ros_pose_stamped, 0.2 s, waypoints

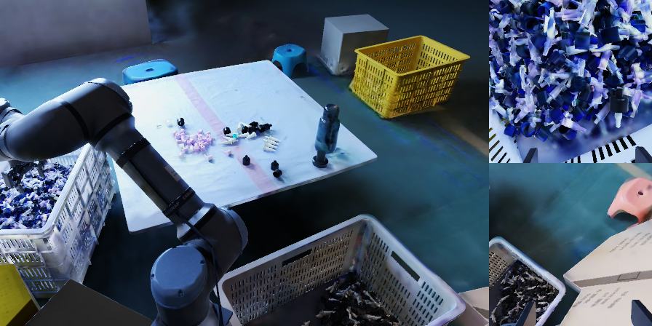R 374 -363 420, 48 1 -88, 1 -100 0, 88. L 202 1073 -5, 0 -1 -100, 100 3 0, 87. Camera -369 -29 901, 70 34 -63, 44 -90 0
right_pose: {position: {x: 0.3740, y: -0.3626, z: 0.4196}, orientation: {x: -0.969, y: -0.005, z: -0.246, w: 0.002}}
right_gripper: {position: 0.0875}
left_pose: {position: {x: 0.2024, y: 1.0730, z: -0.0046}, orientation: {x: 0.697, y: 0.717, z: -0.003, w: 0.003}}
left_gripper: {position: 0.0868}

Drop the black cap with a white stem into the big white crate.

right_gripper: {position: 0.0876}
left_pose: {position: {x: 0.1771, y: 1.0546, z: 0.0367}, orientation: {x: 0.698, y: 0.716, z: -0.002, w: 0.002}}
left_gripper: {position: 0.0872}
